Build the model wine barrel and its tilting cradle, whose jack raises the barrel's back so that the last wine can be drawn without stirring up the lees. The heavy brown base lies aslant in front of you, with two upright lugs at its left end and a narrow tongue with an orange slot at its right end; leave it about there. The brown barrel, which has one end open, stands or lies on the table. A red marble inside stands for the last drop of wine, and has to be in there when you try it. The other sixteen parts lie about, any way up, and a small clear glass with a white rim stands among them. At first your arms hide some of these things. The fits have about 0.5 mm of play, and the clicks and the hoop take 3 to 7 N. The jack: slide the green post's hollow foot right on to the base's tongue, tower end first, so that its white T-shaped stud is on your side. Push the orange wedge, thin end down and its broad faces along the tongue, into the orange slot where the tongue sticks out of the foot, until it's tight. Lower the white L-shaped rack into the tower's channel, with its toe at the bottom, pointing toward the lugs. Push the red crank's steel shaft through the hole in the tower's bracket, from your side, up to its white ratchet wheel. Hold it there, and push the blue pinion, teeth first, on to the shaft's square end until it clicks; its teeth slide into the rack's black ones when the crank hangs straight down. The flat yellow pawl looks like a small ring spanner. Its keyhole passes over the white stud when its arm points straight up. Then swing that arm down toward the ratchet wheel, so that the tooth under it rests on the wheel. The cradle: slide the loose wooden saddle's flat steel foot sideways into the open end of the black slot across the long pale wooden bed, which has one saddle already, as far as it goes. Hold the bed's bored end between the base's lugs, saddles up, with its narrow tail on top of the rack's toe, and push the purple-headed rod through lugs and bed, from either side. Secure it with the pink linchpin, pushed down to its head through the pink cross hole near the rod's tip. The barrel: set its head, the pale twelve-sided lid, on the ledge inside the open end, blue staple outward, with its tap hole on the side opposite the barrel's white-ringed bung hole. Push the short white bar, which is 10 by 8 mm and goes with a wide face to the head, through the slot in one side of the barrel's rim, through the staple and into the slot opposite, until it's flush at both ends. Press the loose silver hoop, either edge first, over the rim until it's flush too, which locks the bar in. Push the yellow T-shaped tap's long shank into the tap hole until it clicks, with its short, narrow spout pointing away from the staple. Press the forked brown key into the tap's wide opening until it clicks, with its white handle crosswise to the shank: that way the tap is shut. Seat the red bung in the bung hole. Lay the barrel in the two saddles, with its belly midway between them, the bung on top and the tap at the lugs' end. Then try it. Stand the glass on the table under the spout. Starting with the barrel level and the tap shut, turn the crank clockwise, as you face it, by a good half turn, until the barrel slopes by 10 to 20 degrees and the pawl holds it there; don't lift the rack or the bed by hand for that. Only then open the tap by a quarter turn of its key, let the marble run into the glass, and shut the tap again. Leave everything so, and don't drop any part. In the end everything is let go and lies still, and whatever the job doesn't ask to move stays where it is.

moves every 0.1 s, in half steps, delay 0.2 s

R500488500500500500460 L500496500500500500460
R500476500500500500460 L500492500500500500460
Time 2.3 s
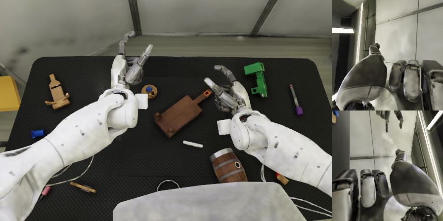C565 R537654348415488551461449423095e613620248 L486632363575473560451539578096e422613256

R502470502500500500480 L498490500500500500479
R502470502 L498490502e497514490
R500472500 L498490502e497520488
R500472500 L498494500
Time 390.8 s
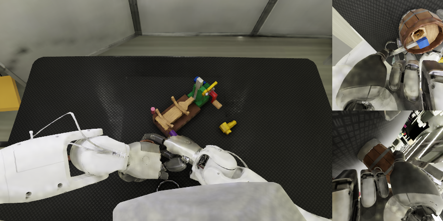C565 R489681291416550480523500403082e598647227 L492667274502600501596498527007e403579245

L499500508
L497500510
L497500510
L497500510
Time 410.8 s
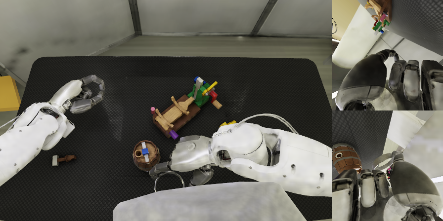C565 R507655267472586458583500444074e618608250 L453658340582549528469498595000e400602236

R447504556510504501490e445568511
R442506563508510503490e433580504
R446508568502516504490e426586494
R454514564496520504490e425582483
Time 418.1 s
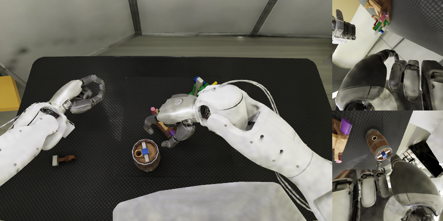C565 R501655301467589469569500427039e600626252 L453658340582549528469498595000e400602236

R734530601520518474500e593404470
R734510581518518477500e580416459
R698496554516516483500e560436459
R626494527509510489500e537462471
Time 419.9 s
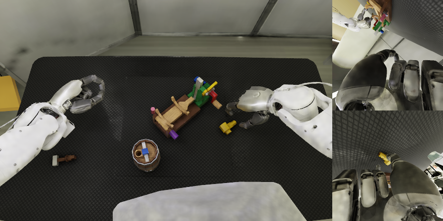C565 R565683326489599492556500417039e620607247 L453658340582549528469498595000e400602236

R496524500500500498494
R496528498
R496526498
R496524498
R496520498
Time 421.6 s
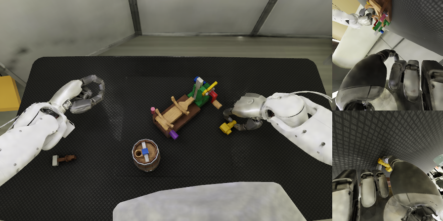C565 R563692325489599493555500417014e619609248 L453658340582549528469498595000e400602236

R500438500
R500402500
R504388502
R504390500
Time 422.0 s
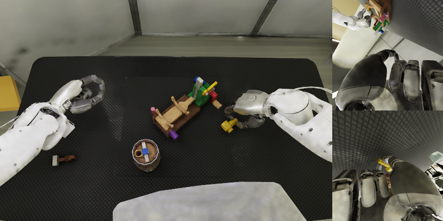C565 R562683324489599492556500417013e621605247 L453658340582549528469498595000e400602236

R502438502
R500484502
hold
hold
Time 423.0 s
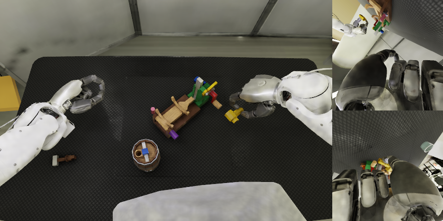C565 R560665325486599492554501416013e624599245 L453658340582549528469498595000e400602236

R431458508500512524490e493488511
R425452505498514526490e491486513
R423450503496516526490e491484513
R428450500492520527490e491482513
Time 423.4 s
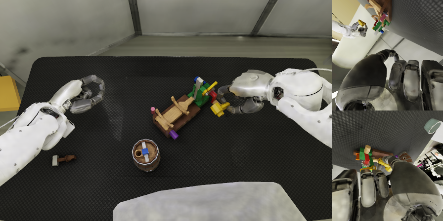C565 R547657326469595494546510412013e623596248 L453658340582549528469498595000e400602236

R430452498488522527490e491480513
R436456494486522523490e489480515
R441462491482524521490e489480513
R449470487478524518490e489480513
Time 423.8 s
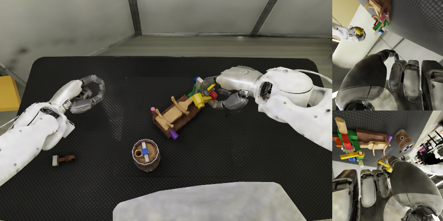C565 R533647326452587494532511406013e621593250 L453658340582549528469498595000e400602236

R455478484477522516490e489478511
R464484481475522512490e489480511
R472490479473522508490e491480509
R478496478475520506490e491482507
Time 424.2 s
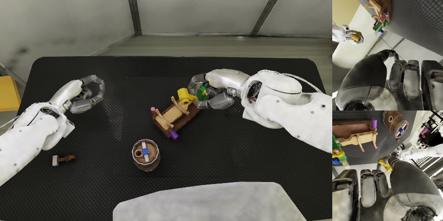C565 R520641323437577489512496401013e619588253 L453658340582549528469498595000e400602236

R482500480480516504490e493486507
R487502483482512502490e493488505
R491502485486508501490e496490504
R495502492492506499490e498494502
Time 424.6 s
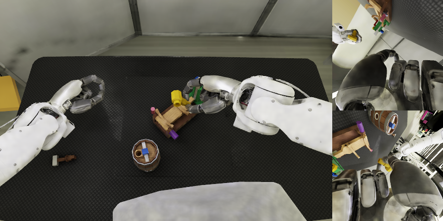C565 R516640318433572485499479402013e617585254 L453658340582549528469498595000e400602236

Re498498502
hold
hold
hold
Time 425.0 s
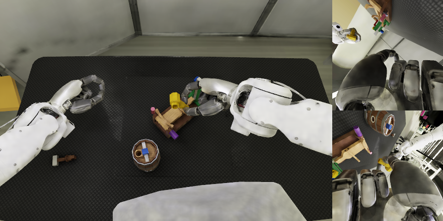C565 R515641316432572483496473404013e616584255 L453658340582549528469498595000e400602236

hold
L500454500
L500406500
L496386502502498500540
L496390500500500500540
L496436502500500500540
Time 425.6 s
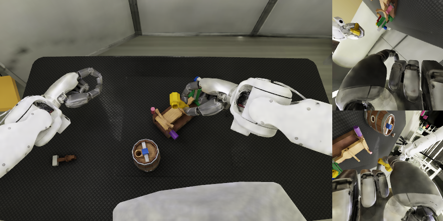C565 R515640316432572484495474404013e616584255 L453645340582549528469498595007e397597233

L498482502500500500522
L500500500500500500512
hold
hold
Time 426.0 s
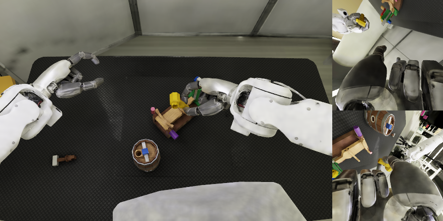C565 R515640316432572484495474404013e616584255 L453634340582549528469498595053e395593229

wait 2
L516498499498502500500e501498506
L560490499490508499500e508494523
L613478494480518502500e518484544
L649472477475528512500e527468559
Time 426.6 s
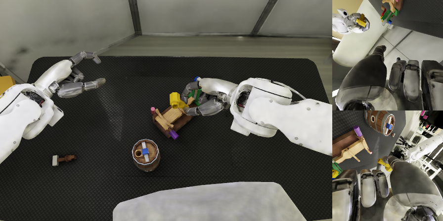C565 R515640316432572484495473404013e616584255 L456634340583550526470500595055e396592231

L658470456474532522500e535452563
L646474439475534534500e539438562
L615484428478532542500e541430554
L578492431486526545500e539430540
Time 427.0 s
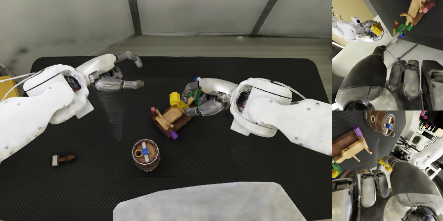C565 R515640316432572484495473404013e616584255 L486629332578562499489516598055e401585242

L543496444493518539500e532440525
L519498466496510526500e519460512
L505500488497504510500e508484505
hold
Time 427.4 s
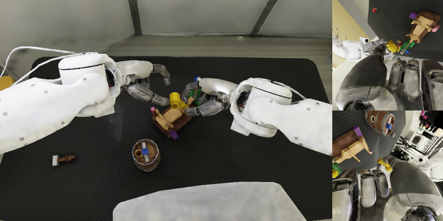C565 R515640316432572484495473404013e616584255 L500628320557580481498524597055e408572249

hold
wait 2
L504506496
L508512497502500500500
L508514497
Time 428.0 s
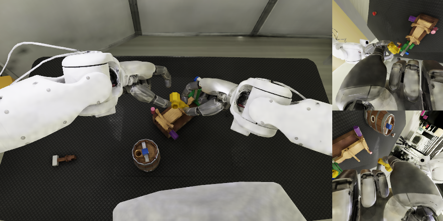C565 R515640316432572484495473404013e616584255 L501628319554582479499525597055e409571250

L504508498
L504508498
L506510499502500502500e510488505
L506510499e510486505
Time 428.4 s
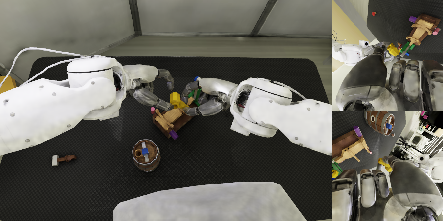C565 R515640316432572484495473404013e616584255 L503630318554582480499524597055e410571251

L506506499
L504506498
L504506500500502500494
L506506501500502500494
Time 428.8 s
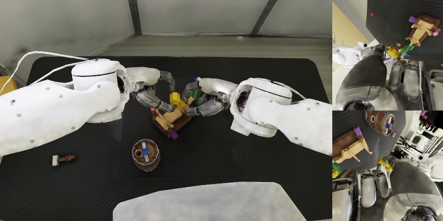C565 R515640316432572484495473404013e616584255 L504632317553583480499524597055e411570252

L506506499
L504506498
L504506500e508486503
L502504500e508484503
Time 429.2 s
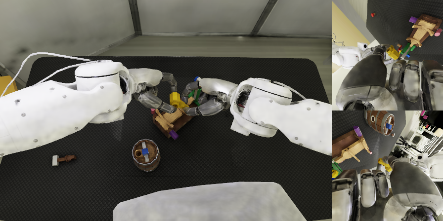C565 R515640316432572484495473404013e616584255 L505633317553583480500524597052e412570252

L504502500
L504504500
L504504500
L504502502502498500491
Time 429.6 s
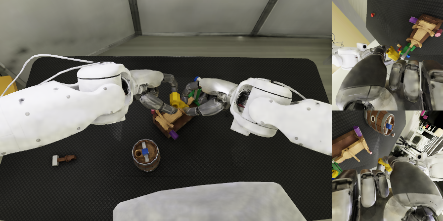C565 R515640316432572484495473404013e616584255 L505635317552583480500524597052e413568253

L504500502502498500491
L504500502500500500490
L504500502500500500494e508486503
L502500500500500500463e508484501
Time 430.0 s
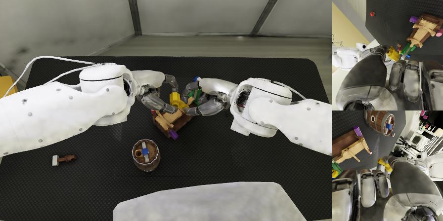C565 R515640316432572484495473404013e616584255 L506635317553583480499523597040e413568254

L500496498500500500466
L498498500500500500477
L498500502500500500477
L500500502500500500478
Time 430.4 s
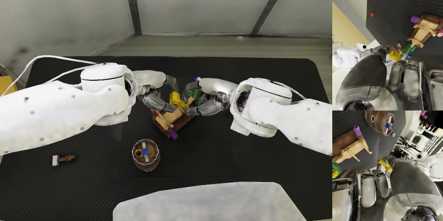C565 R515640317432572484495474404013e616584255 L507635317553583480500524597025e414566254

hold
R502500500500500500514
R502500502500500500508
R502500502500500500513
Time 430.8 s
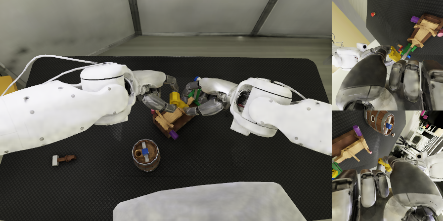C565 R515640317432571484495474404013e616584255 L507635317553582480500524597025e414566254

R502500500500500500508
R504500500500500500505e498482500
R504498500e498480500
R510488503
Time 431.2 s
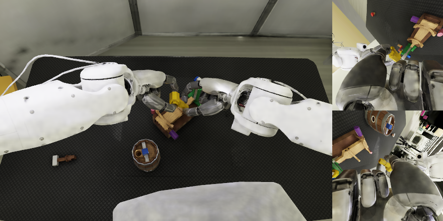C565 R516641317432572483495473404024e617583255 L507635317553583480500524597025e414566254

R516484503
R528474506500500500507
R535464509500500500507
R522478506
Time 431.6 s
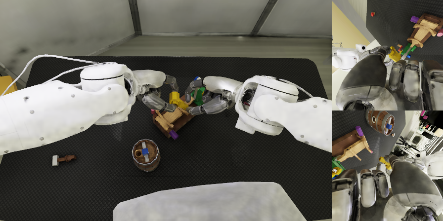C565 R518639317432572483495473404024e617581254 L507635317553583480500524597024e414566254

R506494503e500488498
Re498488500
hold
hold
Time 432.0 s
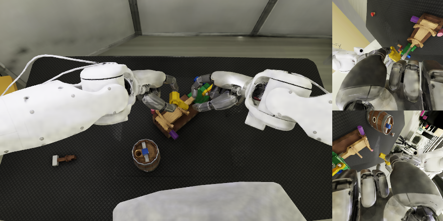C565 R522635318432572483495473404030e620578251 L507635317553583480500524597024e414566254

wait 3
R503500506502500504500e502506498
R512502525505504512500e508522495
R530508547508512521500e515542489
R555520563512516527500e522558482
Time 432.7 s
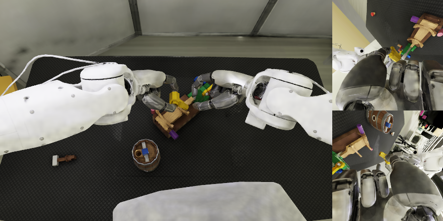C565 R523634319430570485496474403030e620580251 L507635317553583480500524597024e414566254

R584534572516520527500e525568472
R612548568518524524500e527568462
R634560554521526518500e526564454
R648568535521524512500e526556450
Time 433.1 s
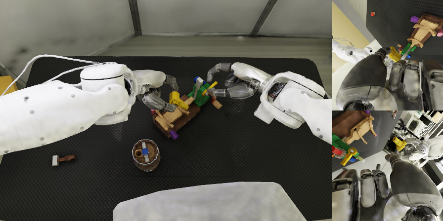C565 R536639333417556501487483402030e624591246 L507635317553583480500524597024e414566254

R649572517520522504500e522546450
R635566500516518497500e518534455
R603552489510512495500e513522463
R561532491506506497500e508512479
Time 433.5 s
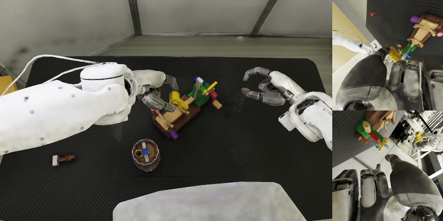C565 R567652340416548524472498404030e629602237 L507635317553583480500524597024e414566254

R522512496e503504492
R504502498
hold
hold
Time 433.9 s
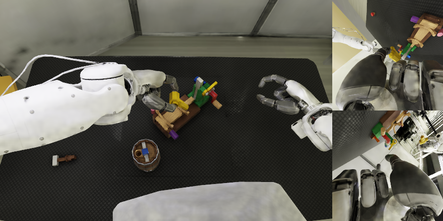C565 R578658339418549529468502405030e631605233 L507635317553583480500524597024e414566254

hold
L498500500502502500490e498500498
L496496500508506501490e496498496
L494490497514510501490e493496491
L492486495520516504490e489494487
L489484491524524506490e487492485
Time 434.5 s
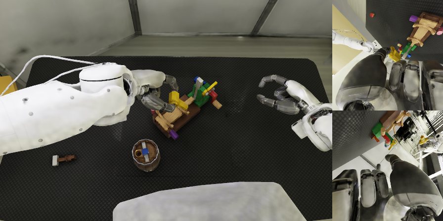C565 R578658339418549529468502405030e631605233 L506634317552584482503520598024e414566253

L487484489527528508490e486490481
L485484483529532511490e484490479
L484484477529536511490e482492476
L481488470529540513490e480492472
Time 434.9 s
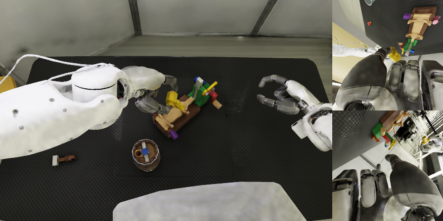C565 R578658339418549529468502405030e631605233 L504631315545588488517505598024e411564250

L477492466531542517490e480492472
L473496464530542519490e481492470
L471502461528542521490e481494470
L467506461524540522490e481496470
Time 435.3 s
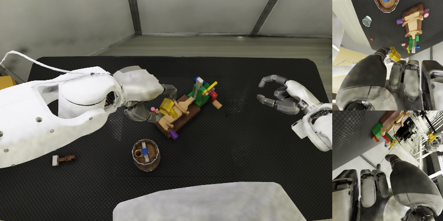C565 R578658339418549529468502405030e631605233 L500629308532595499550485585024e407562244

L465508461522538522490e483498470
L463512465522536524490e482498472
L463512469518534524490e486500475
L464512473514530521490e488502479
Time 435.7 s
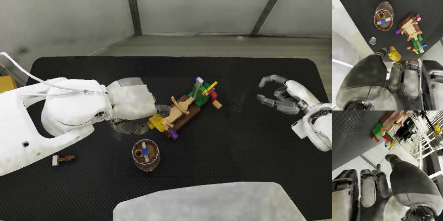C565 R578658339418549529468502405030e631605233 L493630300517598509575481563024e403562238

L468512477514524519490e490502481
L474510482511520517490e491502485
L479506488507514513490e495502490
L487504493503508508490e497500494
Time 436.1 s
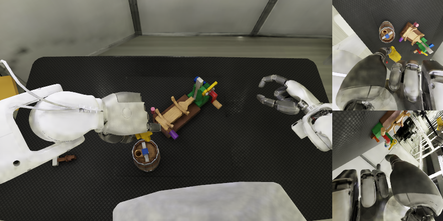C565 R578658339418549529468502405030e631605233 L486633295504598518589488544024e401562234

L494502497e498500498
hold
hold
hold
